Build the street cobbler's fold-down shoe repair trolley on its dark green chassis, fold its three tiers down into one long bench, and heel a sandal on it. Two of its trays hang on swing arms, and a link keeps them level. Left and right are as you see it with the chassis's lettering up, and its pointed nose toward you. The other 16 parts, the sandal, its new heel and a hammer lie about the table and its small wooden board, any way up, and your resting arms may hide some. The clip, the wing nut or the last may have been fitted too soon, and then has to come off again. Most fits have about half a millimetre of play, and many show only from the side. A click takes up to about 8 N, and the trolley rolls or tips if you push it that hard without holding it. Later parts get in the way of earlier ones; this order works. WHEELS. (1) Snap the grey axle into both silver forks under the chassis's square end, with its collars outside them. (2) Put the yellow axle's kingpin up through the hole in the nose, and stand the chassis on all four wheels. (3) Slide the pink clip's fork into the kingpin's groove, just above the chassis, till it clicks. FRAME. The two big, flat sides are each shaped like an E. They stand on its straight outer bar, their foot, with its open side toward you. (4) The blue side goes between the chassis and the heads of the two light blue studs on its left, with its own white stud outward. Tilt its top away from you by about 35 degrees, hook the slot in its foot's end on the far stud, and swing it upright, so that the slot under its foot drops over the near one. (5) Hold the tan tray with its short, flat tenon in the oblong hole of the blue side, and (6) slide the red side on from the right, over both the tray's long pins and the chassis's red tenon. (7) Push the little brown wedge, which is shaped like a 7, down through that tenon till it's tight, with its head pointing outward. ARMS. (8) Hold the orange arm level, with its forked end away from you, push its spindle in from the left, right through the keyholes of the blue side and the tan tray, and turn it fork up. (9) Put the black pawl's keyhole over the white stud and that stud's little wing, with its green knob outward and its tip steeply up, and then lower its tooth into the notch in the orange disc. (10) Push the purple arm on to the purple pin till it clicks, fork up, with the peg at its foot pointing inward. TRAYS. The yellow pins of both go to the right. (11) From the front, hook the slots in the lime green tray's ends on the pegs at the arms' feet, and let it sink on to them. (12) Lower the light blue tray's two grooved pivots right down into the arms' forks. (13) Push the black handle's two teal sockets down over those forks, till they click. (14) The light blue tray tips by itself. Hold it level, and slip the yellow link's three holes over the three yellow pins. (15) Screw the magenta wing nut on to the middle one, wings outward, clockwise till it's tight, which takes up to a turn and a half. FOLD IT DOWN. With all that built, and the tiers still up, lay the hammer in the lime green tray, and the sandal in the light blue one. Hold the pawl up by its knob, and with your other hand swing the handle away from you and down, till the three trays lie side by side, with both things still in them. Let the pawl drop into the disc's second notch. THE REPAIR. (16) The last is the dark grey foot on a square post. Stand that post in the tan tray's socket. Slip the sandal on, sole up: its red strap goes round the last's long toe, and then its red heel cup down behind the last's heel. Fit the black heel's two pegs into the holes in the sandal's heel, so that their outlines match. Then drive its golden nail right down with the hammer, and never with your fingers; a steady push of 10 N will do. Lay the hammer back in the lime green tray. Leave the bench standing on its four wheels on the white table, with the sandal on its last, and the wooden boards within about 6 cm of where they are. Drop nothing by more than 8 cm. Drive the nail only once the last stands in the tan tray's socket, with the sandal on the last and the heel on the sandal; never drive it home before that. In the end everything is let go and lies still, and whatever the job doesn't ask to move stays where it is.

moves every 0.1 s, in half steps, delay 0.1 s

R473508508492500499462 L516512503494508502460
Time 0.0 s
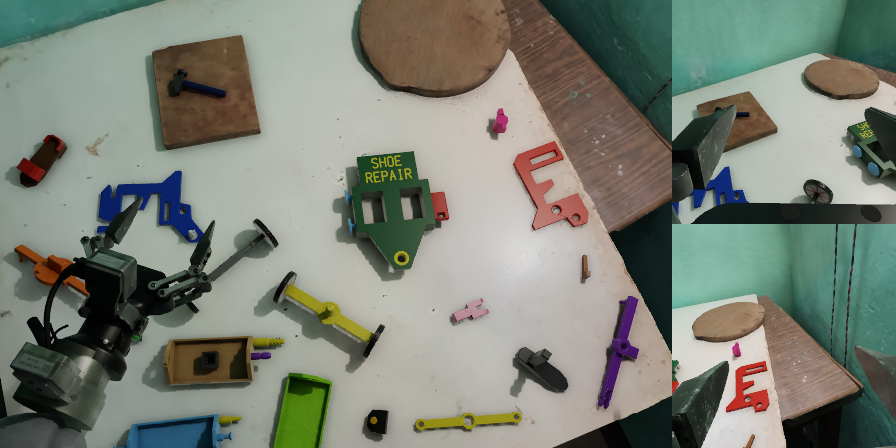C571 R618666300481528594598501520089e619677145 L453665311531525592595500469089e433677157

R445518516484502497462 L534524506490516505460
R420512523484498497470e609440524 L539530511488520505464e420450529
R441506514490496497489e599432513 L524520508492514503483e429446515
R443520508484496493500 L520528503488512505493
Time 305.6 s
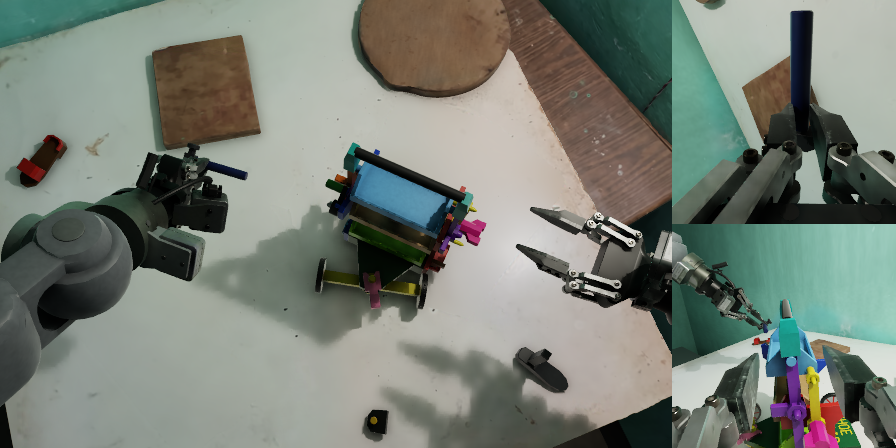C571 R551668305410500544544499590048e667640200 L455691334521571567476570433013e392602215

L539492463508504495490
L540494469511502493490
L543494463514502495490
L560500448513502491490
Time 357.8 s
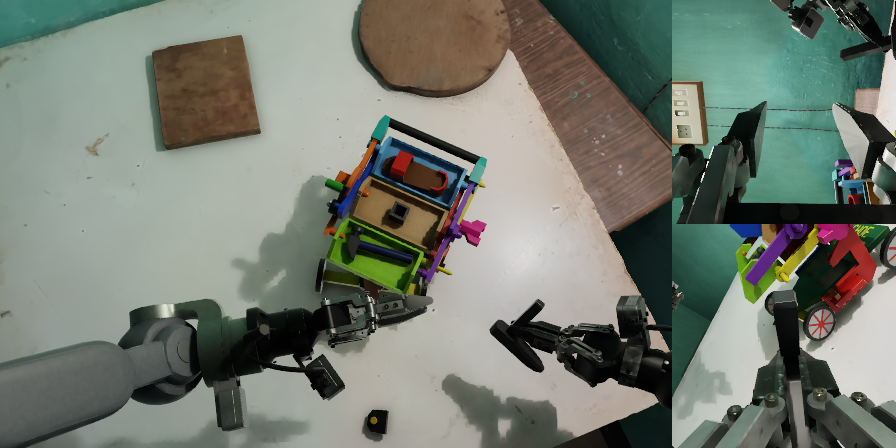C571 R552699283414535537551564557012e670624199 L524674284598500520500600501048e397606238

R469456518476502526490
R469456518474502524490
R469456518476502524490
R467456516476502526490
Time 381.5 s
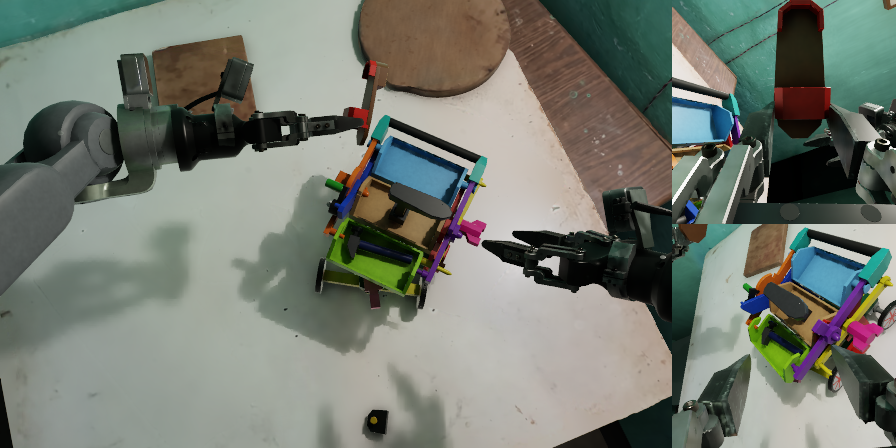C571 R542666303433560543574557536059e667618218 L504655332597511519518411458036e400607243

R453492541490514533500 L489504487477476484490
R453496539490514533500 L489502487477474484490
R451496539490514533500 L491500487477474482490
R451496539490512533500 L491498487477476482490
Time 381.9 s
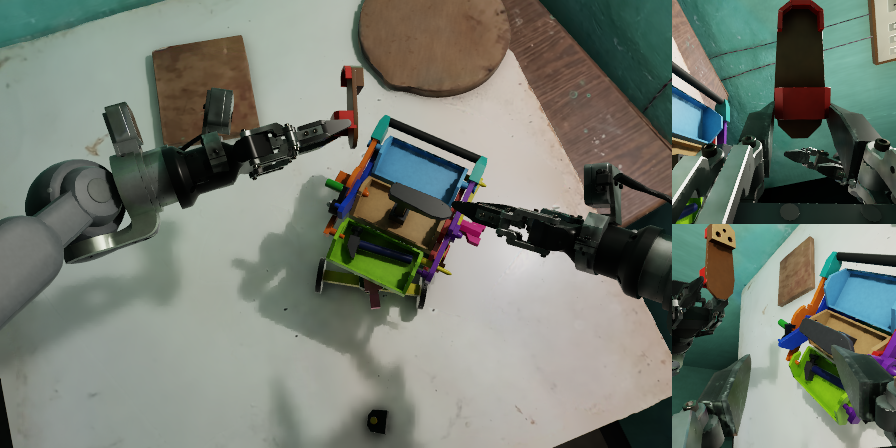C571 R533663310425547547563573526059e665621224 L501656332594505535514404475036e396608235

R451496539490512533500 L491500487475476482490
R451496541490514533500 L489498487475476482490
R449494539490514535500e471558540 L491496487477476482490
R449492539490514535500e467564538 L497496490489486489490
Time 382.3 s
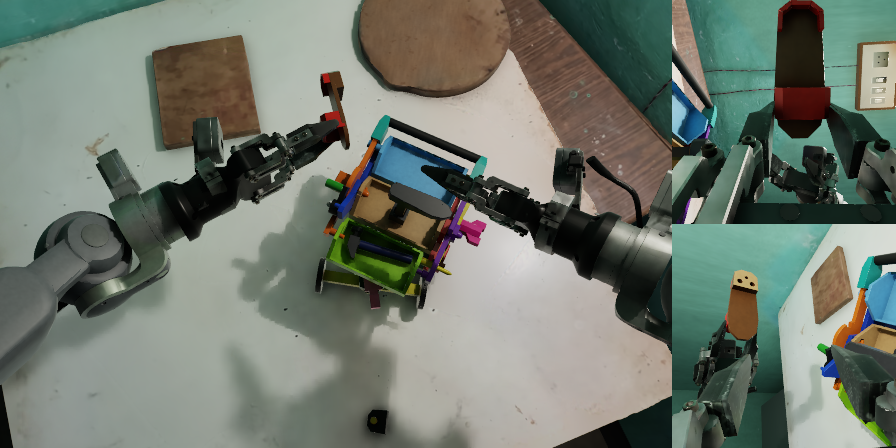C571 R522660320420528553542590514059e661628234 L497655331585501553503400496036e392611224

R451492539490514535500 L505500490
R453494535490512531500
R460496531492510526500 L500504500
R468496526495508520500e467558518
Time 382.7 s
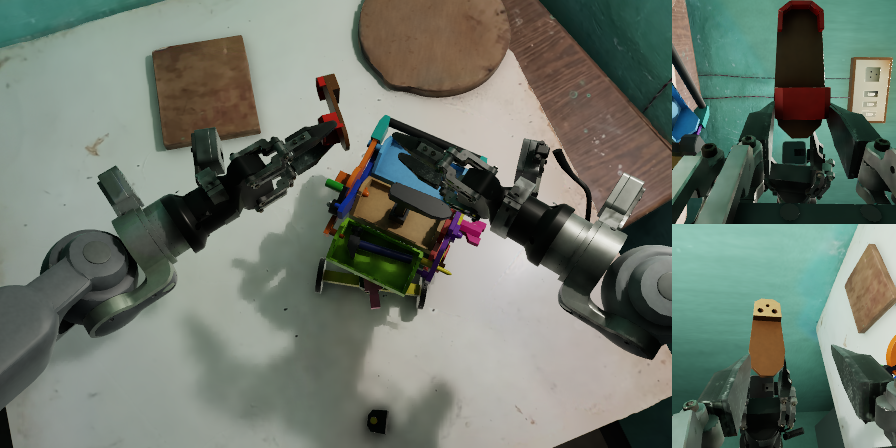C571 R514658326421514559522597506059e655638240 L497654330583499556500400499036e391612221

R481498515497504512500e480546505 Le498510494
R487498513497504512500 Le498510494
R487496517497506512500
R483498515495504510500
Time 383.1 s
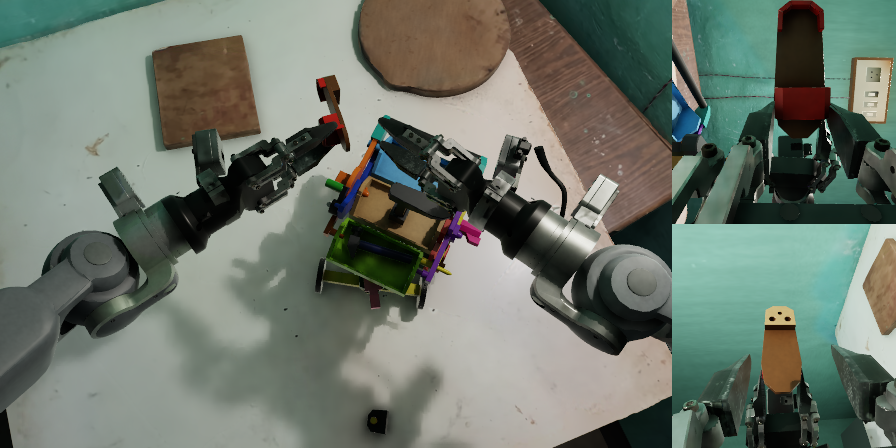C571 R509657330422507562510599503059e650647243 L497655330583500556500400499036e391613221

R485498511497502508500e480536501
R489496511497504508500e480540495
R489500511497504510500
R489498511497504510500
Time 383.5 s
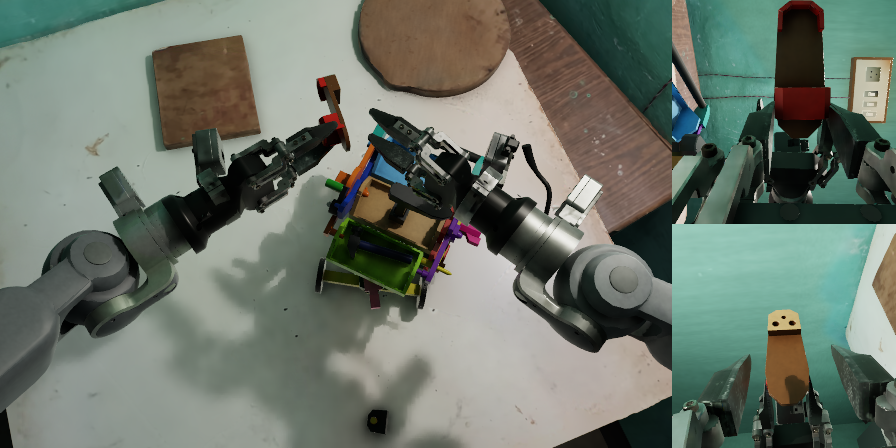C571 R506656332423504564505600500059e646652244 L498655330583499556500400499036e391613221

R493500512498504506500
R496500506
Re494516494
Re496514494
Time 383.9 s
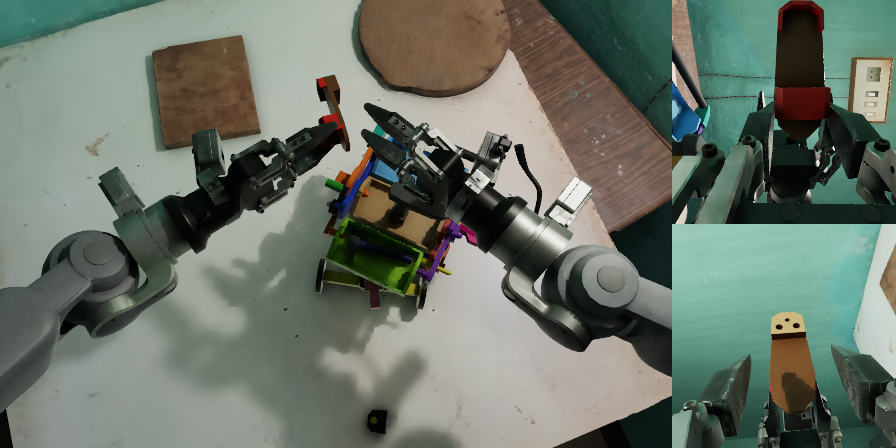C571 R505656334424501565501600499059e644655244 L498655330583500556500400499036e391613221

hold
hold
hold
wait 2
R483500513498508502489
